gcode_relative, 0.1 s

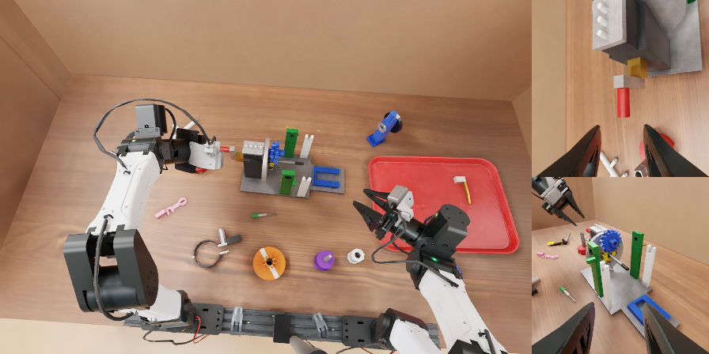R 295 -169 182, 61 78 -17, 79 -61 -1, 40. L 410 220 163, 48 -52 -71, -82 2 -57, 36. Camera 36 57 868, 40 1 -92, 7 -100 2

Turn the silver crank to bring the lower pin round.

T1 G91 G1 X-0.4 Y-0.1 Z0.3 A-0.1 B-0.2 C0.0 S41.5
T2 G91 G1 X4.9 Y-4.5 Z-5.2 A0.1 B-0.4 C-0.2 S36.9
